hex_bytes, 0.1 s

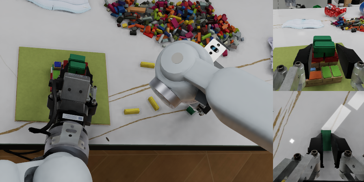R 329 840 621, 38 84 39, 72 0 -70, 15. L 60 791 635, 4 18 98, 100 0 -4, 39. Camera 854, 18 78 59, 97 -23 0

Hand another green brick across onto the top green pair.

8258077C1800800800F2780080080080080080088C
